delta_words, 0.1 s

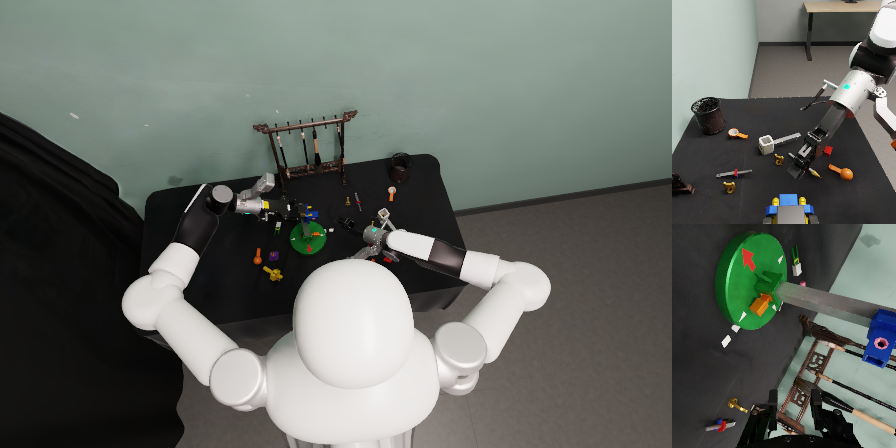R -4 1116 537, -66 52 53, -51 -84 19, 31. L -141 1023 539, 86 49 12, 13 0 -99, 36. Camera 1267, -2 90 43, 100 2 0

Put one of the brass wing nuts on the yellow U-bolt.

R right 29 down 13 away 12 tipnear 4 ccw 1 tipright 13 close 17 L right 0 tipaway 0 close 36
